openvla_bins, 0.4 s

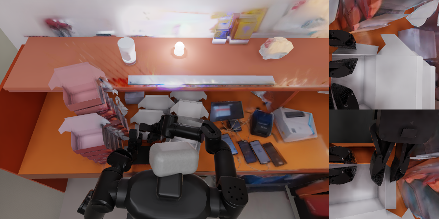R -118 217 1367, -42 43 80, 5 -87 49, 4. L -189 171 1377, 2 -38 93, 100 4 0, 18. Camera 1321, 2 -52 -85

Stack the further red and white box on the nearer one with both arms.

128 128 128 128 128 128 0 128 128 136 128 128 128 53
